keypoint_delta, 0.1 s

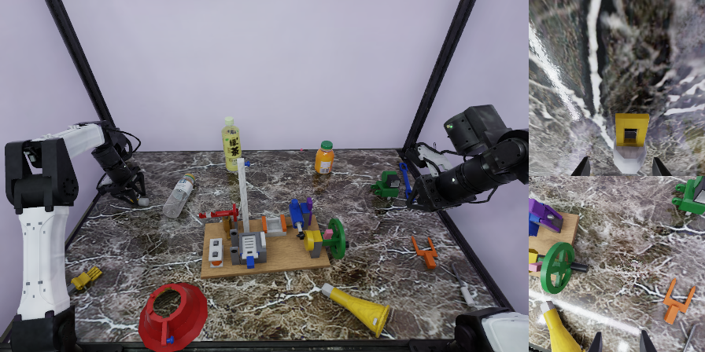R 323 431 409, -21 88 42, 96 10 28, 26. L -411 618 616, 25 96 -6, 12 3 99, 47. Camera 653, -1 65 76, 100 1 0

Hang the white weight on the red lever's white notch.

R500500500500500500500500500 L505510503498500504498502504
